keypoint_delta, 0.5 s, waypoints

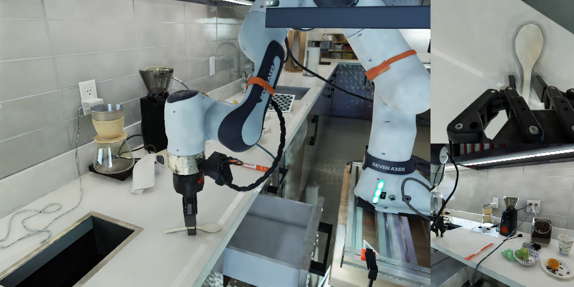R -62 478 638, 2 100 1, 7 1 -100, 33. Camera 491, 0 36 93, 100 0 0

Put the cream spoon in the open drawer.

R499500499495500492495499501
